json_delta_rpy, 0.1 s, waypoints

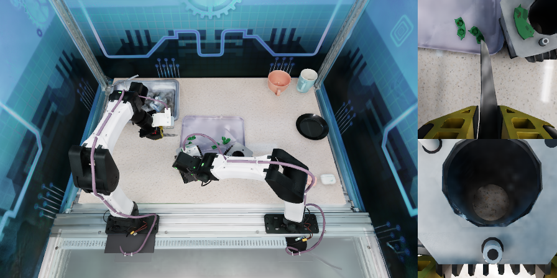R 200 68 69, 41 21 -89, 40 -92 -3, 65. L 318 201 169, 6 -37 -93, -100 -7 -3, 17. Camera -169 2 960, 50 1 -86, 0 -100 -1

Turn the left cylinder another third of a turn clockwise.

{"right": {"position": {"x": 27.2, "y": 11.7, "z": 25.3}, "rotation": {"roll": 3.9, "pitch": -5.7, "yaw": -12.9}, "grip": 0.50}, "left": {"rotation": {"roll": 0.3, "pitch": 0.5, "yaw": -0.2}, "grip": 0.00}}
